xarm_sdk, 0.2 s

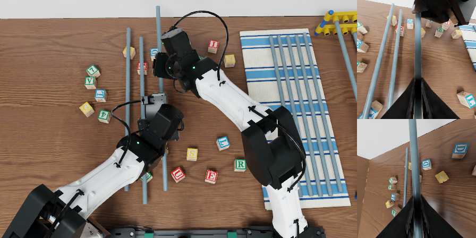R 491 82 132, 53 45 -72, 10 -87 -48, 12. L 331 75 115, 70 -7 -72, 2 -99 12, 12. Camera 17 31 925, 35 0 -94, -1 -100 0
right.set_servo_cartesian([491.1, 82.0, 132.3, -146.2, -30.2, -12.3])
right.set_gripper_position(100)
left.set_servo_cartesian([330.8, 75.2, 114.6, 170.2, -43.5, 8.0])
left.set_gripper_position(102)

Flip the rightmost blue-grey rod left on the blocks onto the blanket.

right.set_servo_cartesian([483.6, 57.3, 193.9, -143.6, -38.9, -16.2])
right.set_gripper_position(0)
left.set_servo_cartesian([329.8, 59.7, 152.3, 168.9, -52.9, 6.6])
left.set_gripper_position(0)
